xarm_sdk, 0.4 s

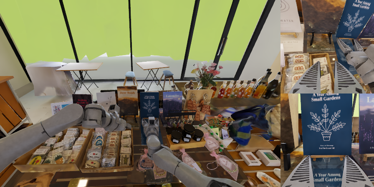R 731 -55 42, 96 -3 -29, -3 -100 2, 105. L 571 113 119, 55 -27 -79, -14 -96 24, 45. Base. Camera 48 24 675, 87 0 -50, 0 -100 0
right.set_servo_cartesian([731.4, -55.3, 42.1, 176.7, -73.1, 1.7])
right.set_gripper_position(744)
left.set_servo_cartesian([570.9, 113.2, 119.0, 163.1, -34.6, 1.6])
left.set_gripper_position(319)
base.move(0.0, 0.0, 0.0)

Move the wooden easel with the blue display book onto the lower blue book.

right.set_servo_cartesian([708.2, -57.6, 42.8, 175.5, -73.3, 3.4])
right.set_gripper_position(662)
left.set_servo_cartesian([570.9, 113.2, 119.0, 163.2, -34.7, 1.7])
left.set_gripper_position(328)
